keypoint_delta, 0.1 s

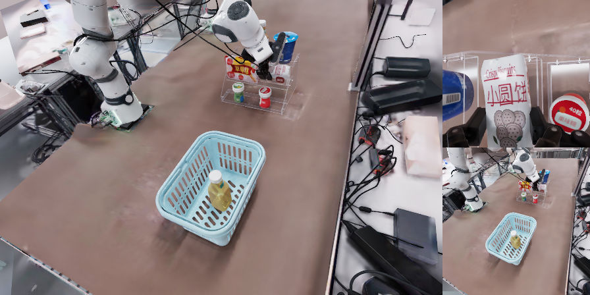R 151 593 954, 37 86 36, -39 50 -77, 48. Camera 743, -9 74 66, 99 12 0

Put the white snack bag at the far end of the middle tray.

R500500500487517474513483526
